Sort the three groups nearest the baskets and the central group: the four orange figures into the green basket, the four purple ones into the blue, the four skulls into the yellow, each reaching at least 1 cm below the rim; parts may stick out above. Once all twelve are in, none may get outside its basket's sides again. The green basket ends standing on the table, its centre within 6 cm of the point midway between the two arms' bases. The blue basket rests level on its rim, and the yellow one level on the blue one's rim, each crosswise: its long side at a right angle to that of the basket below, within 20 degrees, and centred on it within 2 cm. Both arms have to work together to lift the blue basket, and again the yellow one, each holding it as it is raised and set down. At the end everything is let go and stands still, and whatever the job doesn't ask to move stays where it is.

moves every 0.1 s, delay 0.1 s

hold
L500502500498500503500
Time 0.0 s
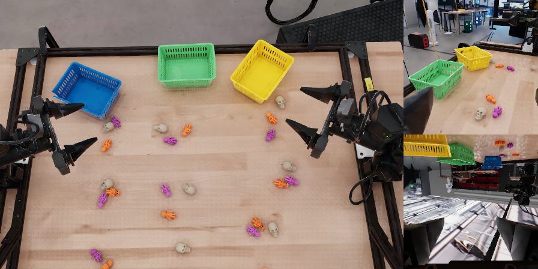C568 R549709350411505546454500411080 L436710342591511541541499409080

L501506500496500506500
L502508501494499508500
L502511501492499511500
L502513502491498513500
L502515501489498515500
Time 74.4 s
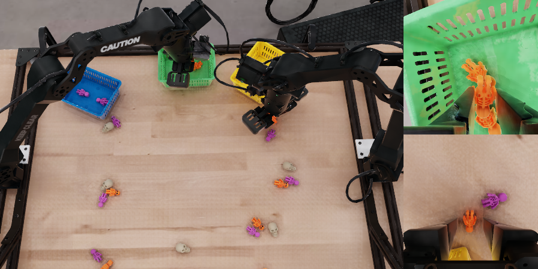C568 R545756360500600500421500439037 L492749400525595518484522404012

R500500500
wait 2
R500500499500500500462 L500500500500500500525
R500500499500500500462 L500499500500500500525
R501501500500500500475 L500500500500500500519
R500500501500500500487
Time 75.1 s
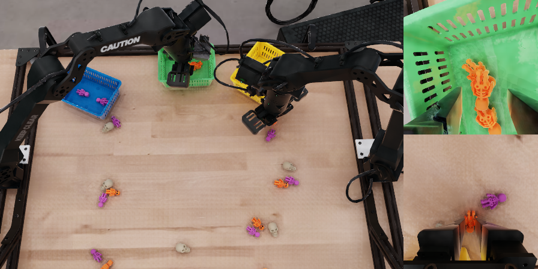C568 R544756360500600500421500439013 L492749400525595518484522404034

R500500500500500500487
R500500500500500500487
hold
R499488500 L494491496
R498476501 L489481492
R495469503502501503490 L479471486498495500500
R494470504503502505490 L472468481496490501500
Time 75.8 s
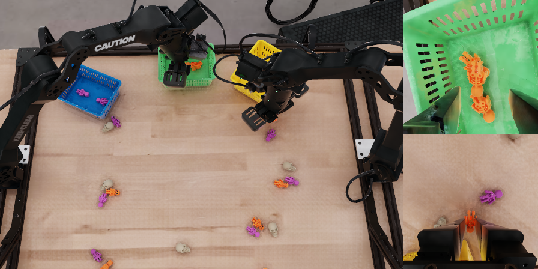C568 R544750360500600500421500439013 L489744398525595518485522404035

R490470506503502506490 L468468478495487502500
R489471507503503505490 L467469478495488503500
R486471508503503505490 L465470477495488502500
R483470510503503505490 L465469476495488502500
R480469512503502505490 L464470477494487502500
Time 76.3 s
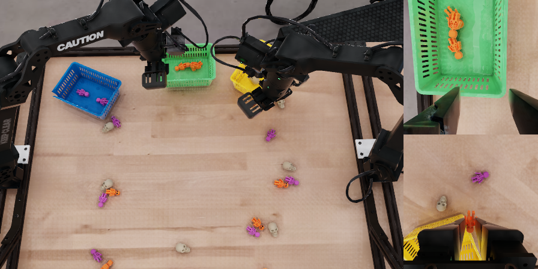C568 R538736364492599506418496443013 L473728387518597515505514401035

R478469513503502506490 L464471476494487502500
R473471516503502505490 L463472475495487502500
R470470518503502506490 L463472475495488502500
R482482511502502503490 L478482486497493501500
R494493504 L493493496
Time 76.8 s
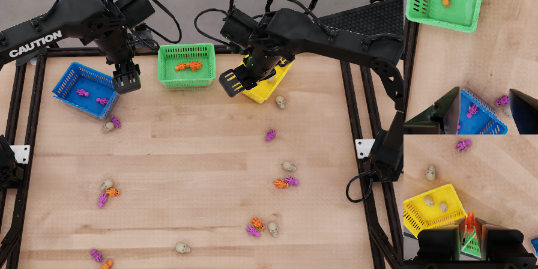C568 R526722371483598511417492445013 L456713375513599510525506404035

hold
hold
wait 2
R496500503
R485504509501500502490
R471509518501501504490
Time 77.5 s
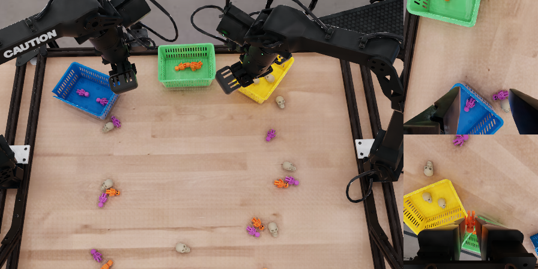C568 R524722372483598512416492446013 L455712375512599510527506404035

R458514525502502505490
R448520531503503506490
R444526533503503506490
R444530533503503507490
R448534530503502507490
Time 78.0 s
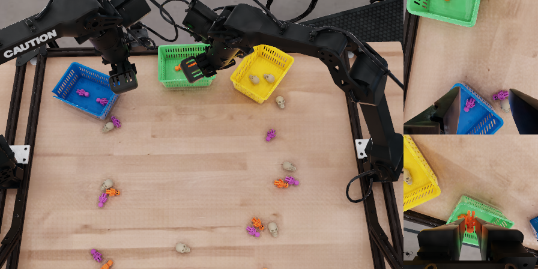C568 R501732386475595516415486449013 L455712375512599510527506404035

R454535528503502507490
R462533522503502506490
R473526516502502504490
R483516509
R493506504
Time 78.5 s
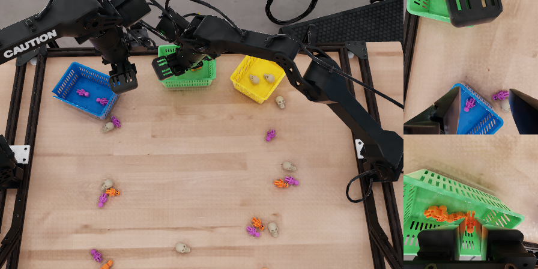C568 R482748397467592521415481451013 L455712375512599510527506404035

hold
hold
hold
hold
R500500500500500501528
R500500500500500501528
